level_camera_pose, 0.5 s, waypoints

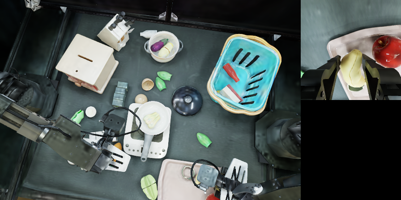R 221 673 -91, -13 99 4, -38 -1 -92, 32. L -136 638 -12, -3 100 2, -94 -4 34, 58. Camera 714, 0 96 26, 100 0 0
R555668227487599504462499408032 L466659247497600502406496534058

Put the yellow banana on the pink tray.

R556671229489599506459501409019 L467658244501600499406501535058
